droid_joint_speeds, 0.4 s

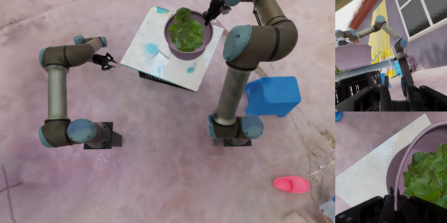R joints 86 -57 77 -101 -77 -31, 672 -261 517, -13 24 -96, -43 86 28, 4. L joints 96 -4 48 -21 -147 36, 534 376 281, -42 -88 22, -89 36 -27, 29. Camera -140 -5 1465, 25 0 -97, -2 -100 0

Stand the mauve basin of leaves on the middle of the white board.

[0.08, 0.07, -0.08, -0.01, 0.01, 0.08, 1.00, 0.00, 0.00, 0.00, 0.00, 0.00, 0.00, 0.67]
